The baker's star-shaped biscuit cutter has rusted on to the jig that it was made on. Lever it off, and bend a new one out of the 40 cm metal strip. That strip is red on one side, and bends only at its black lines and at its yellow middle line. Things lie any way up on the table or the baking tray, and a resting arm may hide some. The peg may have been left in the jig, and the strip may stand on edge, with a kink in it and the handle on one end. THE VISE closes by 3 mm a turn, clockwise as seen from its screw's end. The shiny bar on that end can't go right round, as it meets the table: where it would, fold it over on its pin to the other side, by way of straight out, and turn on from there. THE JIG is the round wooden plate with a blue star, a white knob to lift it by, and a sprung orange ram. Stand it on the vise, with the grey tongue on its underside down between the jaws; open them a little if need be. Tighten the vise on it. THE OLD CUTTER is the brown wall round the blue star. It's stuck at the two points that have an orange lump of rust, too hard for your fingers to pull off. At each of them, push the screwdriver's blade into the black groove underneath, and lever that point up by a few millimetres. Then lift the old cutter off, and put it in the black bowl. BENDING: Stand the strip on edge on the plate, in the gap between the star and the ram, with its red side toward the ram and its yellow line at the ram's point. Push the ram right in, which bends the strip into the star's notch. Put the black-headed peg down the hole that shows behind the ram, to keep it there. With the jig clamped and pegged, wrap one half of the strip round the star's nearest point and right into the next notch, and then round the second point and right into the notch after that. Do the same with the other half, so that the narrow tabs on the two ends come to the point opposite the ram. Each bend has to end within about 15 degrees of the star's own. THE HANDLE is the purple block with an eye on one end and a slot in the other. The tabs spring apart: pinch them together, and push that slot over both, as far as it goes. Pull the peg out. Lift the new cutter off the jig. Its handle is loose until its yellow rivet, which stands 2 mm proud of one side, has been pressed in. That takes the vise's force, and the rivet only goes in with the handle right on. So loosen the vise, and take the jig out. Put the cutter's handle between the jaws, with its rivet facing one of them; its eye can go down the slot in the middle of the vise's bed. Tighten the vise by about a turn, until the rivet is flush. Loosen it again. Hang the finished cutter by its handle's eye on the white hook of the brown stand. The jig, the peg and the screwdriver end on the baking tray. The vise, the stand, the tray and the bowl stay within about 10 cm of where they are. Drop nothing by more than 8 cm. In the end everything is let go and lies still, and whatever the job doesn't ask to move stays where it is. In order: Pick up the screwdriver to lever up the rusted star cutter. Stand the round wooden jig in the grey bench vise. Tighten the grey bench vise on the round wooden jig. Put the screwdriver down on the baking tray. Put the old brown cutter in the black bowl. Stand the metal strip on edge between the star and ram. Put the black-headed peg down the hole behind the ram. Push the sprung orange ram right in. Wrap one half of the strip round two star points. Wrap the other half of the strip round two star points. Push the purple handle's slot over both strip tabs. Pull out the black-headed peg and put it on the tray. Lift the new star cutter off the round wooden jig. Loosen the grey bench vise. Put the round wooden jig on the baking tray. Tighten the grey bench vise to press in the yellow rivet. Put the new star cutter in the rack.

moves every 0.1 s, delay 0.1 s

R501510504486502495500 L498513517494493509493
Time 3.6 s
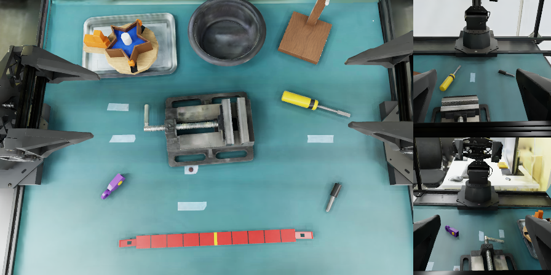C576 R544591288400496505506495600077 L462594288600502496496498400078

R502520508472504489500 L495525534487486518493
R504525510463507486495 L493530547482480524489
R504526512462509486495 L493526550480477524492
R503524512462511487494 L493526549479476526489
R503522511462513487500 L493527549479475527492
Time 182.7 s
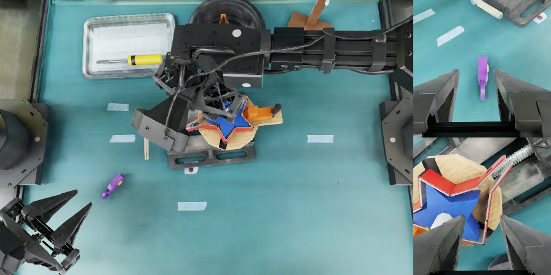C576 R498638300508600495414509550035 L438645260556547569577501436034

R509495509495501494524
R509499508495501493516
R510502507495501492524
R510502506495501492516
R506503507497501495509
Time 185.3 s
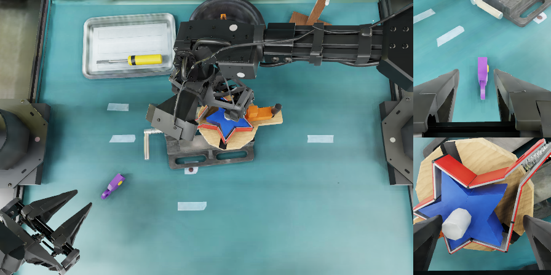C576 R506646302521597485417526550068 L438645260556547569577501436034

R504502496500499499487
R504501496500499500486
R504501496501500500489
R504501496501500500484
R505502496501500500485
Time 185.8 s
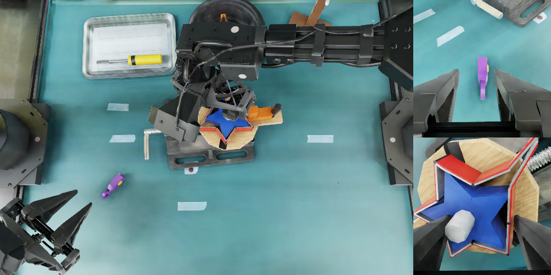C576 R506647301521596485417526549055 L438645260556547569577501436034

R505502496501500500479
R506503495500500499480
R506503496500500498481
R505503496500500498481
R505503496
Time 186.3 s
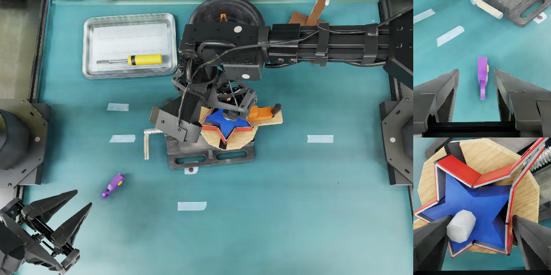C576 R507646301520597485417525549053 L438645260556547569577501436034

R505503496
R505503496
R505503496
R505503496
R505503496
R505503496
R505503496
R505503496
R505503496
R504502496500500498504
R503500497
R502498498500500498514
R501496498500500498506
R499496498
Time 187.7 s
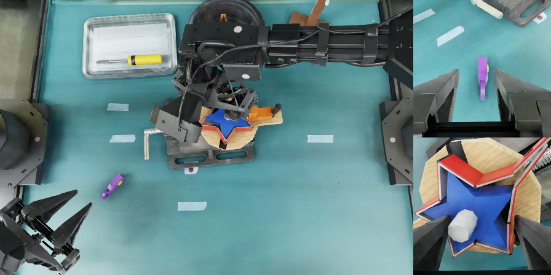C576 R507646301521597485417526549059 L438645260556547569577501436034

R497497499
R498498498501500501488
R499499498501500501488
R501499498500500500482
R502499496500500500484
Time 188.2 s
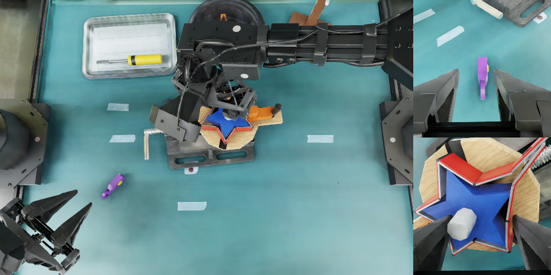C576 R507646301521597485417526550053 L438645260556547569577501436034

R503499496500500500474
R503500496500500500474
R503500496500500499475
R503499496
R503499496
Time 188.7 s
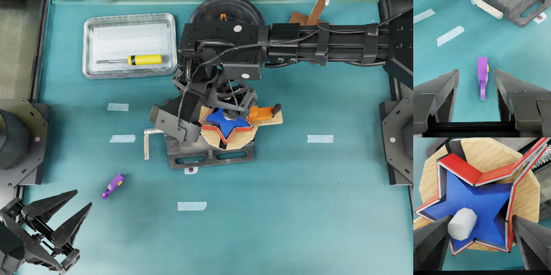C576 R507646301521597485417525550052 L438645260556547569577501436034

R503500496
R503499496
R503500496
R502500496
R502499496
R502500496
R502500496
R502499496
R502500496
R502500496
R502500496
R501499496
R499499496
R498499495500500499514
R497498495500500499509
R497499495500499500506
R494500498
R494499498
